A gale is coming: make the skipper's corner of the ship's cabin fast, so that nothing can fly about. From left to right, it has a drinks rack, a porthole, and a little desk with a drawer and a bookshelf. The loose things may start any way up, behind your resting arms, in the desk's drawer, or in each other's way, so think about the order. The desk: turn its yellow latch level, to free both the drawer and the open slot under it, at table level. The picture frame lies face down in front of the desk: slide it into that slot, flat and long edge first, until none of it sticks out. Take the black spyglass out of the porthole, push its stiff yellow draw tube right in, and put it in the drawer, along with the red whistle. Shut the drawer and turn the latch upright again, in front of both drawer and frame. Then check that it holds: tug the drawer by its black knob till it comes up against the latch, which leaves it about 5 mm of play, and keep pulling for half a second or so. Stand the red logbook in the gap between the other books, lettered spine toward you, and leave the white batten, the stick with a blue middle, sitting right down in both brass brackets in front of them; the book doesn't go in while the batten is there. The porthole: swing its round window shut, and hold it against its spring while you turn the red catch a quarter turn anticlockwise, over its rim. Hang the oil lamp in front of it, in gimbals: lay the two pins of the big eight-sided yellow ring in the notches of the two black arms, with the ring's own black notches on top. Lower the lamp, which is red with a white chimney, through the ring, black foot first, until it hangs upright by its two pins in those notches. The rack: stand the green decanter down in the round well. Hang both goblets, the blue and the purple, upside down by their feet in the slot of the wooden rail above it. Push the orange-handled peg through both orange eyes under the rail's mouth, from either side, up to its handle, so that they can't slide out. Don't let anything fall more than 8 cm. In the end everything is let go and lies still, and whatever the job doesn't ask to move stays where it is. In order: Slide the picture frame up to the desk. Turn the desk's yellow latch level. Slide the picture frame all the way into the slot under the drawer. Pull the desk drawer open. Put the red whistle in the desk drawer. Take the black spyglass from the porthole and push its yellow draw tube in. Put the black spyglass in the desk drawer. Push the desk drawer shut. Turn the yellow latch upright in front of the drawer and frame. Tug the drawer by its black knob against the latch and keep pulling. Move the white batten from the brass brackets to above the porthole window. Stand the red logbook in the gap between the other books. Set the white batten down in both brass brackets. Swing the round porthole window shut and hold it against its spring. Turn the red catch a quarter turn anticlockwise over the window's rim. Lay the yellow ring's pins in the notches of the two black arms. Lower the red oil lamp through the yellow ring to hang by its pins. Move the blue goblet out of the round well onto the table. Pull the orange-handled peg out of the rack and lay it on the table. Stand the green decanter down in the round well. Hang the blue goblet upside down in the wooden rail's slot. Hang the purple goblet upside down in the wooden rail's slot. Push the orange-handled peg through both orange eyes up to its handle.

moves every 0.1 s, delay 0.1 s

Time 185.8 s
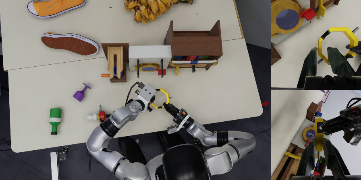C579 R535752283423510563466410473015e610732244 L519748293552568552575494434023e469719241

R497496497 L498502501
R498497497 L499502501
R498497498
R499498499 L494494495
L489486490
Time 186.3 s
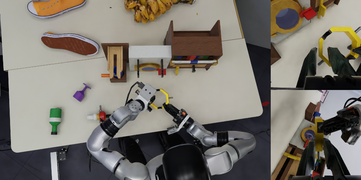C579 R535751283423508563468410472015e610732244 L518748294551569552575494434024e468718241

L486478484
L487475482
L477483486504499501500
L470491490507498502500
L472497495507498502500
